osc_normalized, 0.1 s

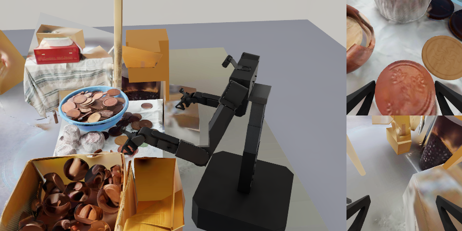R 603 -285 -116, 83 -12 -54, -4 -99 15, 99. L 631 475 26, 69 4 -73, 8 -100 2, 89. Base. Camera -153 1713 1229, 31 -77 -56, -93 -37 0

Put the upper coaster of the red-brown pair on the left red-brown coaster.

[0.000, 0.000, 0.000, 0.000, 0.000, 0.000, -0.99, -0.102, 0.046, 0.075, 0.002, -0.026, 0.002, -0.58, 0.000, 0.000, -0.001]
